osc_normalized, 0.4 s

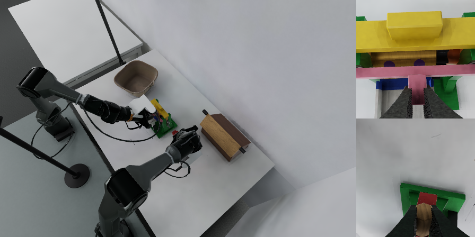R 414 -139 108, 17 49 -85, -98 0 -20, 15. L 361 15 126, 64 0 -77, 0 -100 0, 13. Camera 187 -437 902, 30 41 -86, 80 -60 -1

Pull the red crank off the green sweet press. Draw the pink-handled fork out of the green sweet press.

[-0.072, -0.161, 0.027, -0.022, 0.025, -0.047, 1.00, -0.207, 0.011, -0.011, 0.006, -0.001, -0.011, 0.95]
